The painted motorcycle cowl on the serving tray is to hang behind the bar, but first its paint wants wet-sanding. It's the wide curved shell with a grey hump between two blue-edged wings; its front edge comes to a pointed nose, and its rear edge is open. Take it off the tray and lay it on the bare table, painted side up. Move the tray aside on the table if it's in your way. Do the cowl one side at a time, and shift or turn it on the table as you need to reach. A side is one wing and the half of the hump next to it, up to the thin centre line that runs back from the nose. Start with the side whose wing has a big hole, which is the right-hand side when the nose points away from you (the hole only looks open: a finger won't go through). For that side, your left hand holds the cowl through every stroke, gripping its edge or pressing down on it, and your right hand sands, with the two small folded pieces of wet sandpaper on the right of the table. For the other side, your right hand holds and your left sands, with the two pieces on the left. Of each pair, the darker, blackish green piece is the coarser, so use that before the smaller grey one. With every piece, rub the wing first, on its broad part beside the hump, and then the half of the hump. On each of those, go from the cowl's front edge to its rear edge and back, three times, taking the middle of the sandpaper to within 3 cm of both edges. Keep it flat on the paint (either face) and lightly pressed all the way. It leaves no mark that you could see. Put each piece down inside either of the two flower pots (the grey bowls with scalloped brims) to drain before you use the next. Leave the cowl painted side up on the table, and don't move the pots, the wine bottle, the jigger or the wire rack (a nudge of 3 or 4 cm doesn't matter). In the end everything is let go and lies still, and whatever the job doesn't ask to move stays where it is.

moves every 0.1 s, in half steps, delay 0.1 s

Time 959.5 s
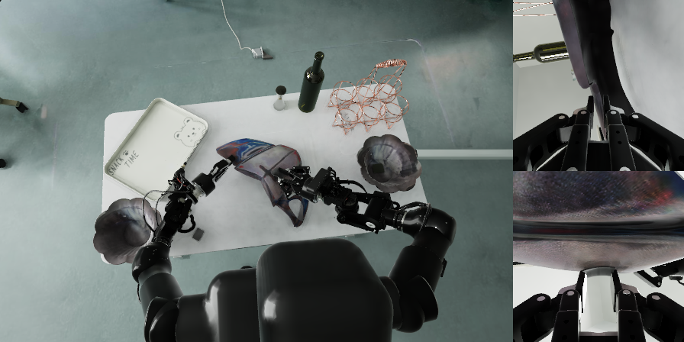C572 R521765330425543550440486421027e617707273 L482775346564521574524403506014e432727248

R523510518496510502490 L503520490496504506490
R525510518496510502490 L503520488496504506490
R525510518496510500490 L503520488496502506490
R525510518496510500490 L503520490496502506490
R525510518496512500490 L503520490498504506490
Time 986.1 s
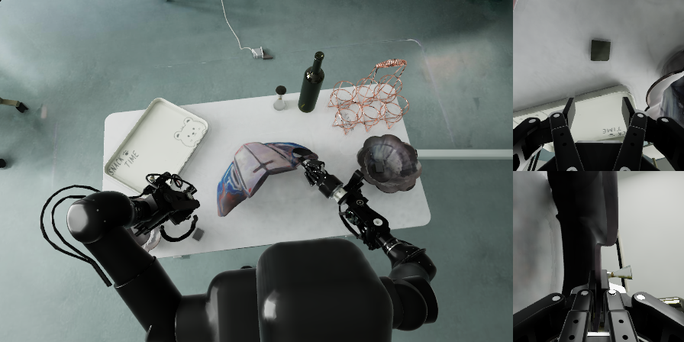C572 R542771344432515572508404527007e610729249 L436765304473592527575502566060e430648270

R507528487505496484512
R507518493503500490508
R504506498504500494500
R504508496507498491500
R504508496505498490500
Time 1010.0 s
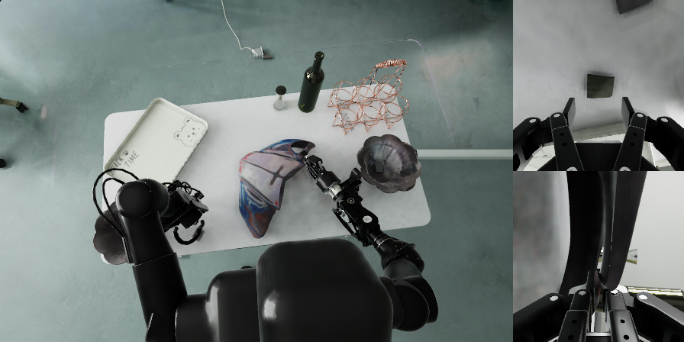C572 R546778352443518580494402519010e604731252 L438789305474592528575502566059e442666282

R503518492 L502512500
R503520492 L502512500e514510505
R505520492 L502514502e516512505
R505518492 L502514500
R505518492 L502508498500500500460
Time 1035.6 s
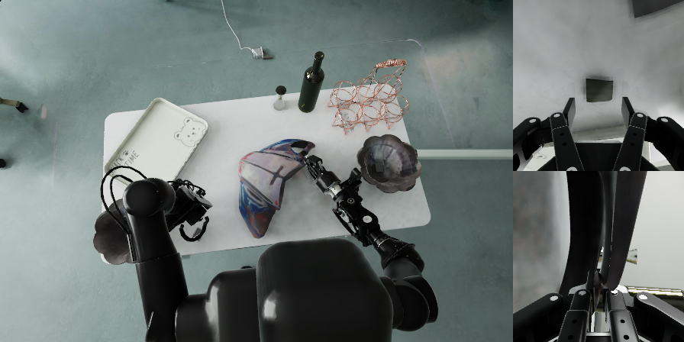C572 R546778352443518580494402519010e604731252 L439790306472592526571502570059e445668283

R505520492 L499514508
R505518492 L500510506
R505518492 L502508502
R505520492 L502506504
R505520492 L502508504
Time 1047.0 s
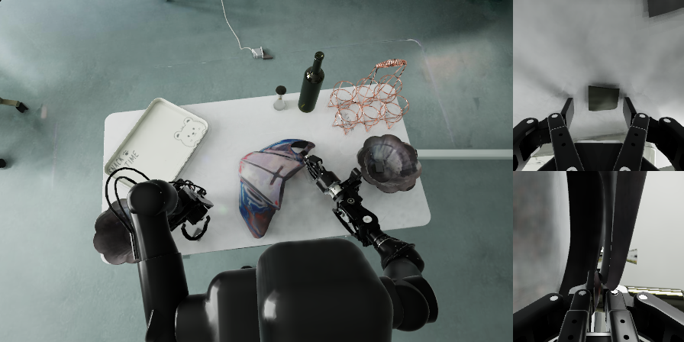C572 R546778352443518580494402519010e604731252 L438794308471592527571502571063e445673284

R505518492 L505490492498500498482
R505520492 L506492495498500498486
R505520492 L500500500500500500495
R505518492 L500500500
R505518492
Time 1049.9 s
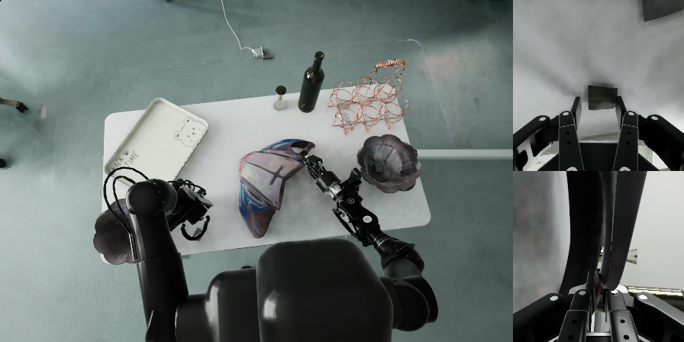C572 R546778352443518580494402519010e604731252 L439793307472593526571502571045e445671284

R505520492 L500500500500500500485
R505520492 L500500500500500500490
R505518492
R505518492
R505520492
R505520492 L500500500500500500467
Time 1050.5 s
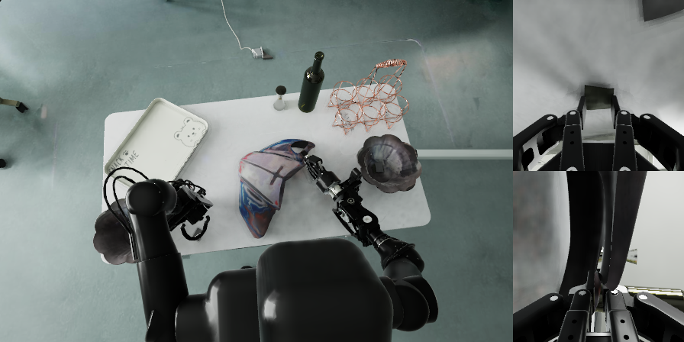C572 R546778352443518580494402519010e604731252 L439793307472593526571502571033e445671283

R505518492
R505518492
R505520492
R505520492
R505518492
R505518492
R505520492
R505520492
R505518492
R505518492
R505520492
R505520492
R505518492
R505518492
R505520492
R505520492
R505518492
R505518492 L500494500
R505520492 L500486500
R505520492 L502480496500508500490
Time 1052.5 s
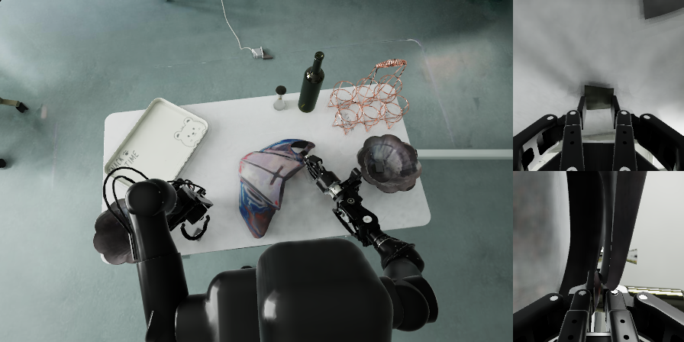C572 R546778352443518580494402519010e604731252 L439792307472592526571501571033e445670283

R505518492 L505478492500512500490
R505518492 L513486489500524500490
R505520492 L517494489500534500490
R505520492 L519500484500538500490
R505518492 L521500484500538500490
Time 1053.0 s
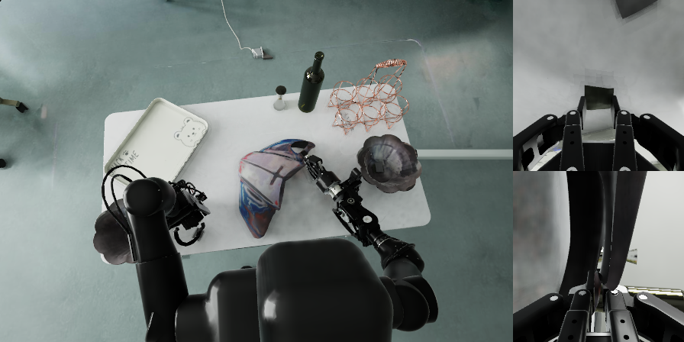C572 R546778352443518580494402519010e604731252 L441789306478592532584502555033e446666283

R505518492 L520500482498536500490
R505520492 L519500484498536500490
R505520492 L519500484500538500490
R505518492 L521502484500538500490
R505518492 L520502482498538500490
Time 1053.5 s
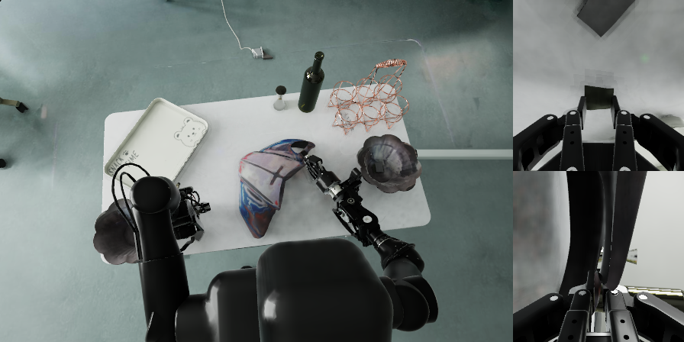C572 R546778352443518580494402519010e604731252 L445789302489592537597502524033e449666284

R505520492 L521500484500538500490
R505520492 L519500484500538500490e498504500
R505518492 L521502484498536500490e492504499
R505518492 L507502489498518500490
R505520492 L505506490500512500490
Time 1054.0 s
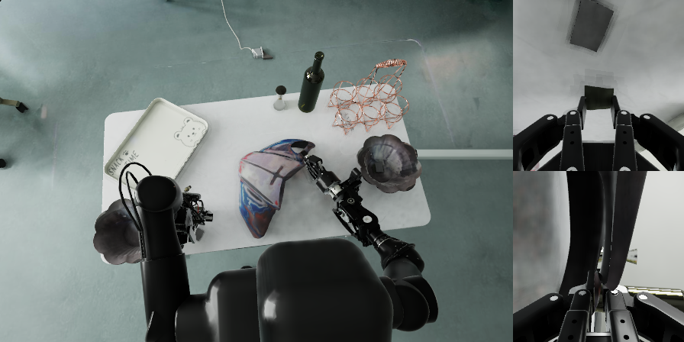C572 R546778352443518580494402519010e604731252 L450789299501592538600502491033e450666284

R505520492 L507510489500516500490
R505518492 L509510489498512498490e482508499
R505518492 L504510496e474508496
R505520492 L498512500
R505520492 L500516498
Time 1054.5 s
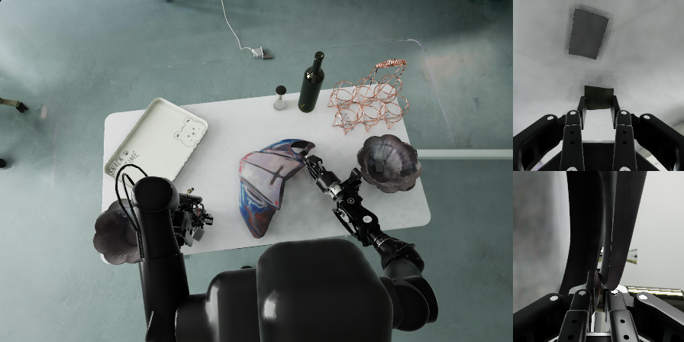C572 R546778352443518580494402519010e604731252 L450791298505592538598502483033e448668284

R505518492 L504512496
R505518492 L504506498500502500528e484506497
R505520492 L504502500500502500528e484502497
R505520492 L498500498500498500524
R505518492 L500502498500498500507
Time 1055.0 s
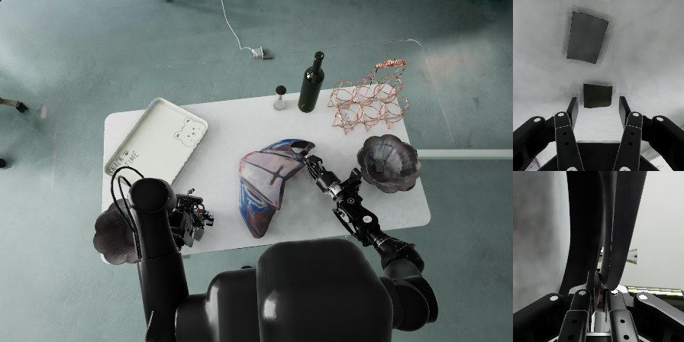C572 R546778352443518580494402519010e604731252 L451792298505592538598502482056e446670284

R505518492 L502502498
R505520492 L504502496
R505520492
R505518492
R505518492
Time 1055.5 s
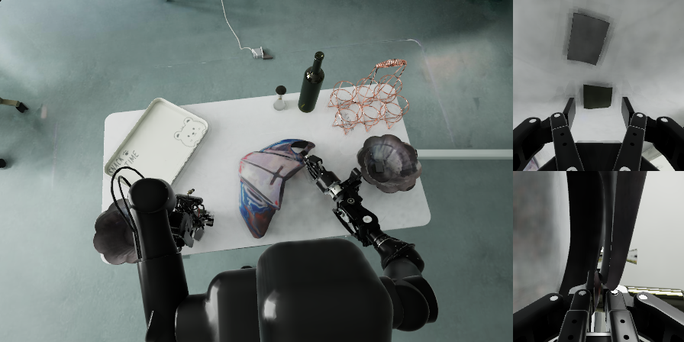C572 R546778352443518580494402519010e604731252 L451793297505592538598502483059e445670283

R505520492
R505520492
R505518492
R505518492
R505520492
R505520492
R505518492
R505518492
R505520492
R505520492
R505518492
R505518492 L500490500
R505520492 L500482500
R505520492 L495480494514502497500
R505518492 L491484485526502496500e429528480
R505518492 L489496465527500494500e352554440
R505520492 L481496466531496491500
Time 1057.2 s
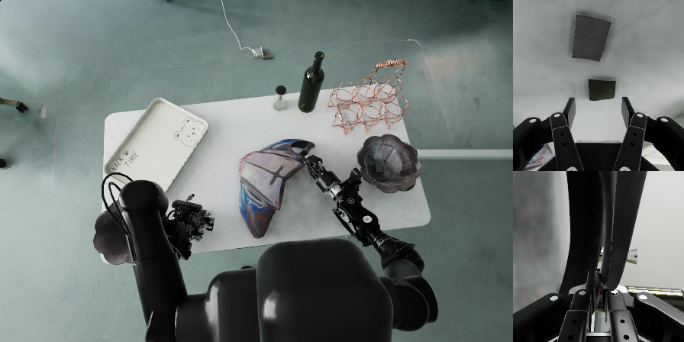C572 R546778352443518580494402519010e604731252 L453789296510587549597502477059e438672280

R505520492 L470498475520492496500e380552420
R505518492 L468498475522492496500e403552414
R505518492 L474500474522496496500
R505520492 L470506469516494497500
R505520492 L480506480508496501500
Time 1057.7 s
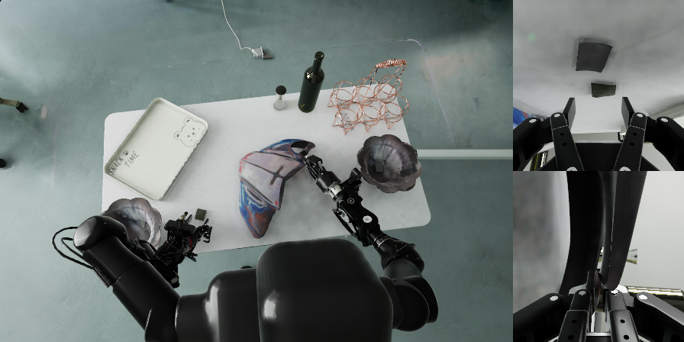C572 R546778352443518580494402519010e604731252 L451787292515573566597500477059e413686262

R505518492 L483506485508498501500
R505518492 L489500487514500499500
R505518492 L476506476512496501500e455534388
R505520492 L467512465510494501500
R505520492 L480512472506498500500
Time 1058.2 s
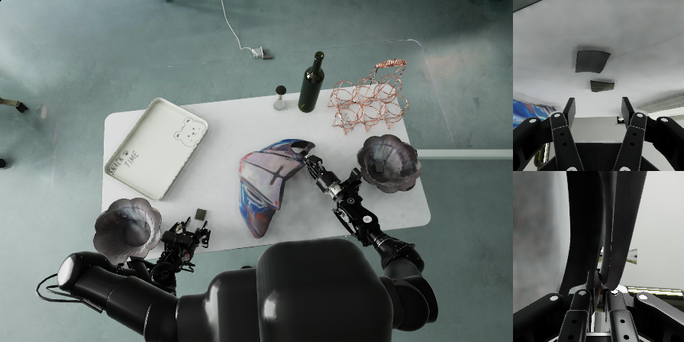C572 R546778352443518580494402519010e604731252 L450786290517563576597501477059e404693244

R505518492 L487510485
R505518492 L492502497e497500488
R505520492 L496500500e497500490
R505520492 L496504496
R505518492 L496502498
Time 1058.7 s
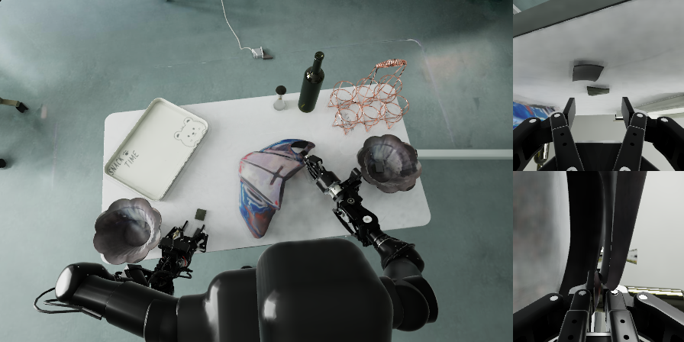C572 R546778352443518580494402519010e604731252 L449787287516562577598501478059e402695238

R505518492
R505520492
R505520492
R505518492
R505518492
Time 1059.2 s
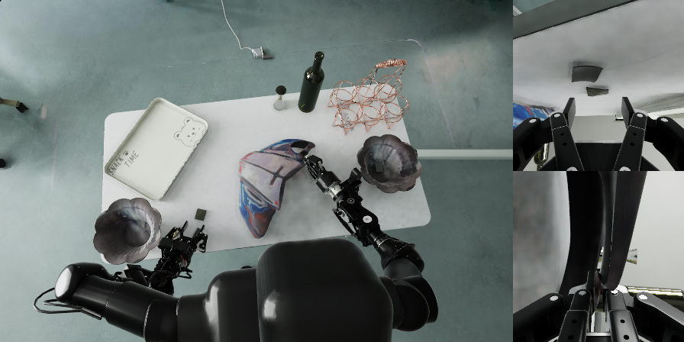C572 R546778352443518580494402519010e604731252 L448787287516562577598501478059e402695238

R505520492
R505520492
R505518492
R505518492 L501502506
R505520492 L505504512
R505520492 L510504527
R505518492 L515506539e502514494
R505518492 L516506544e503518488
R505520492 L510512527
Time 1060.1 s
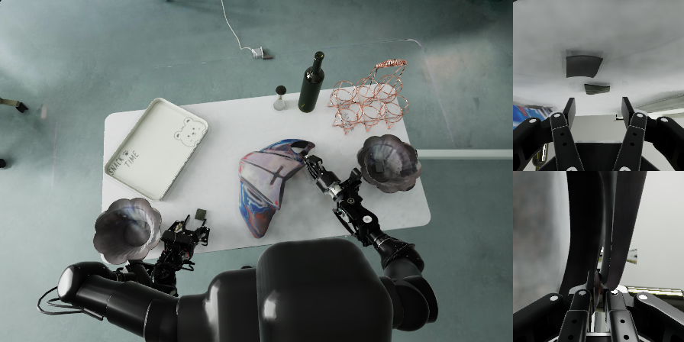C572 R546778352443518580494402519010e604731252 L450788294516562577598502478059e403697239

R505520492 L510512521
R505518492 L509504515
R505518492 L507504513e501514484
R505520492 L505510510e502518478
R505520492 L502516502
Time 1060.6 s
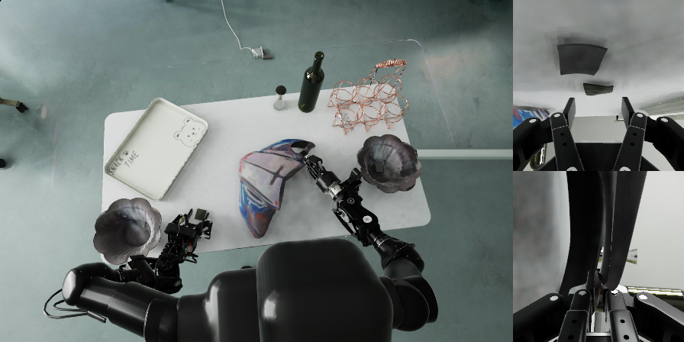C572 R546778352443518580494402519010e604731252 L451790299516562577598502478059e404700238

R505518492 L504514498
R505518492 L504510502
R505518492 L504510502
R505520492 L504508502e501514482
R505520492 L502506500e502514478
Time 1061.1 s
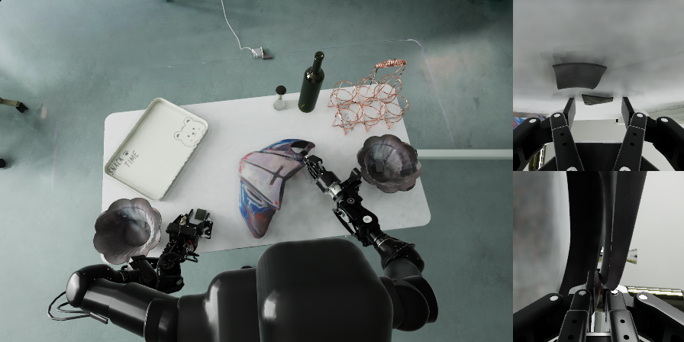C572 R546778352443518580494402519010e604731252 L451793299516562577597502478059e405702236

R505518492 L501512492
R505518492 L500510494
R505520492 L500508494
R505520492 L501508492
R505518492 L501508492
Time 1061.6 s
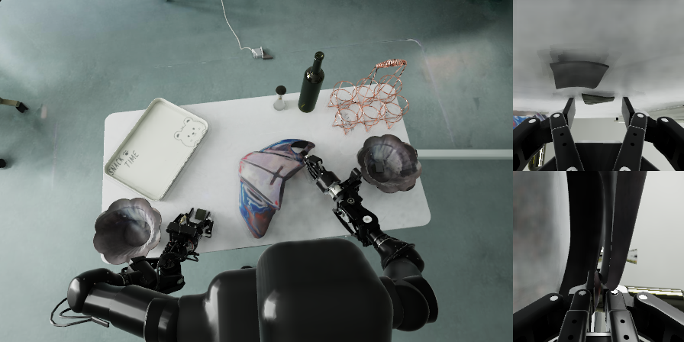C572 R546778352443518580494402519010e604731252 L452793300517561577598501478060e405704234

R505518492 L501508492
R505520492 L501508492
R505520492 L501508492
R505518492 L501508492
R505518492 L501508492
R505520492 L501508492
R505520492 L501508492
R505518492 L501508492
R505518492 L501508492
R505520492 L499498488498500502477
R505520492 L499488486498500502477
R505518492 L497490490498500500485
R505518492 L498494496
R505520492 L500498498
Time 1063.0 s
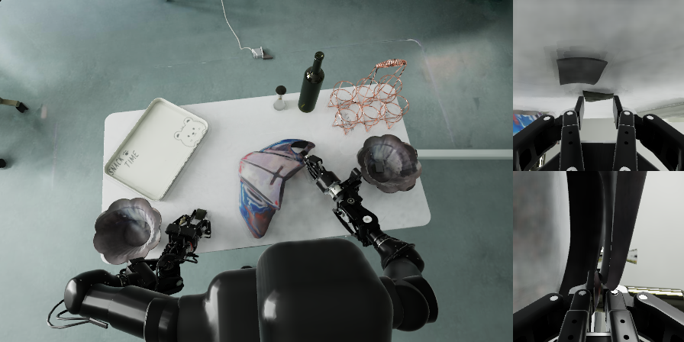C572 R546778352443518580494402519010e604731252 L451792298516562577598502478038e404702233

R505520492
R505518492 L504500498
R505518492 L504500498
R505520492
R505520492
R505518492
R505518492
R505520492
R505520492
R505518492
R505518492 L500500500500500500492
R505520492 L500500500500500500492
R505520492 L500500500500500500495
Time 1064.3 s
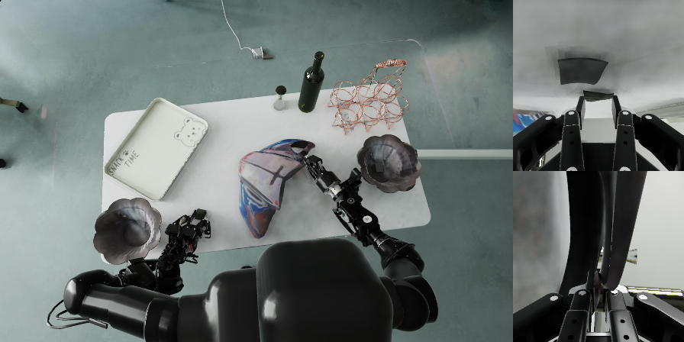C572 R546778352443518580494402519010e604731252 L451792298516562577598502478034e404702233

R505518492
R505518492
R505520492
R505520492 L500500500500500500468
R505518492 L500500500500500500468
R505518492 L500500500500500500468
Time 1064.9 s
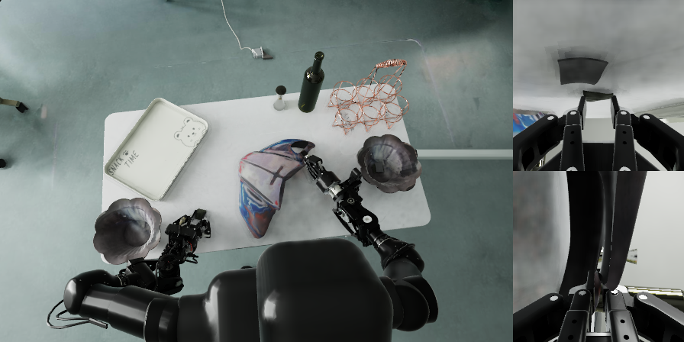C572 R546778352443518580494402519010e604731252 L451792298516562577598502478033e404702233

R505520492
R505520492
R505518492
R505518492
R505520492
R505520492
R505518492
R505518492
R505520492
R505520492
R505518492
R505518492
R505520492
R505520492
R505518492
R505518492 L500492500
R505520492 L500486500
R505520492 L498470502
R505518492 L498454506
R505518492 L509442511506502495490
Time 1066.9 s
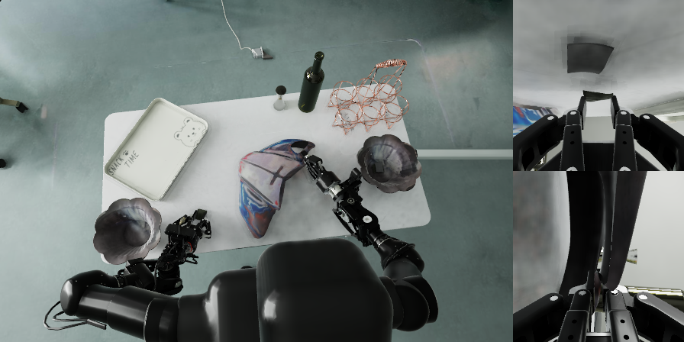C572 R546778352443518580494402519010e604731252 L452788297517562576597501478033e403700233

R505520492 L521438514511504491490e490478481
R505520492 L541436517517506483490e496494480
R505518492 L555440515520508476490
R505518492 L567448516518510473490
R505520492 L573452520516512473490
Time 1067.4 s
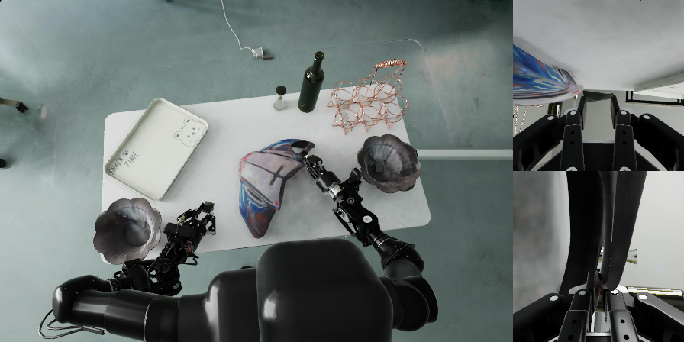C572 R546778352443518580494402519010e604731252 L463772301530548582595490472033e402697230

R505520492 L576472522506514478490
R505518492 L570492524497514486490
R505518492 L564494525495512488490e514526519
R505520492 L554506521495510490490e517530517
R505520492 L545520514495508494490
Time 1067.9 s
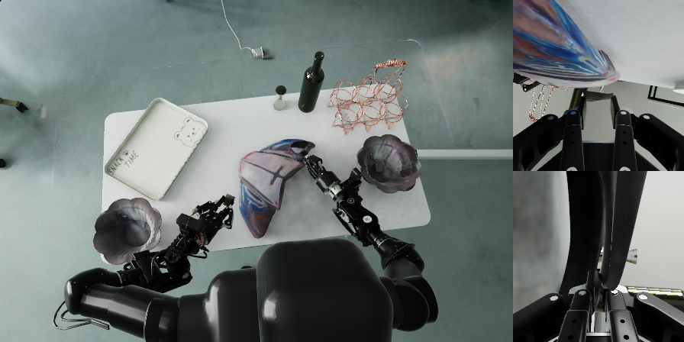C572 R546778352443518580494402519010e604731252 L481768306546541578589475461033e404702234

R505518492 L537522511496506496490
R505518492 L533516511496506496490
R505520492 L525514508496504498490
R505520492 L515514507
R505518492 L508516505
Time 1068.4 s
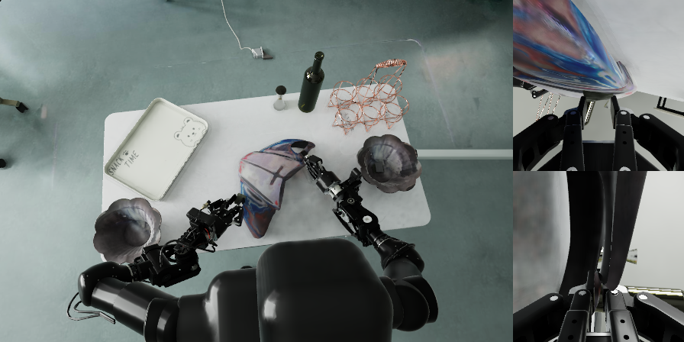C572 R546778352443518580494402519010e604731252 L489772308551542575586470458033e408708238

R505518492 L504516504
R505520492 L504514502
R505520492 L502510500
R505518492 L502508500
R505518492 L502508502
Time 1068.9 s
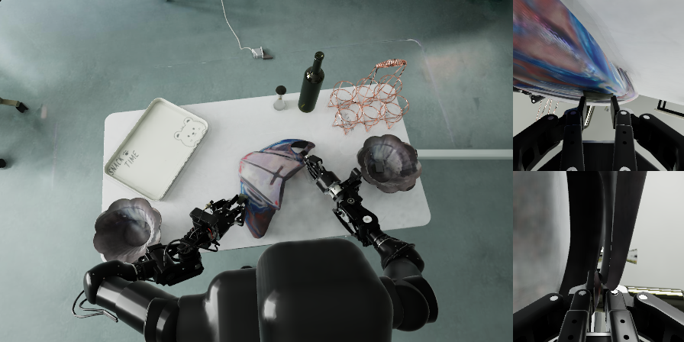C572 R546778352443518580494402519010e604731252 L490775308551543575586470458033e410710239

R505520492 L502510502
R505520492 L502508502
R505518492 L500508500
R505518492 L498508498
R505520492 L498508498
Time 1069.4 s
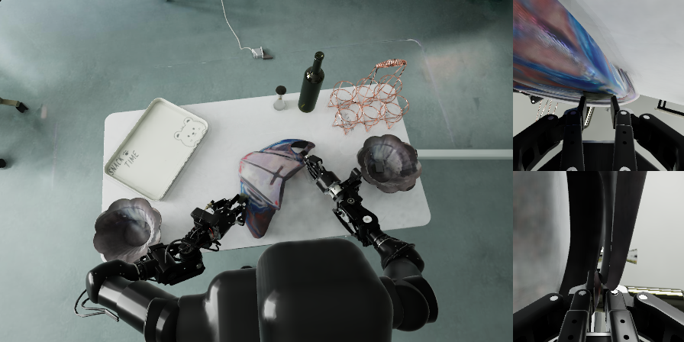C572 R546778352443518580494402519010e604731252 L491776309551542575586470458032e411711239

R505520492 L498506498
R505518492 L498506498
R505518492 L498506498
R505520492 L498506498
R505520492 L498506498
R505518492 L498506498
R505518492 L498506498
R505520492 L498506498
R505520492 L498506498
R505518492 L498506498
R505518492 L504502494498506498490
R505520492 L509496493496510496490
R505520492 L515494489498512500490
R505518492 L519492488502512504490
R505518492 L523492486503512506490
R505520492 L521494488503512508490
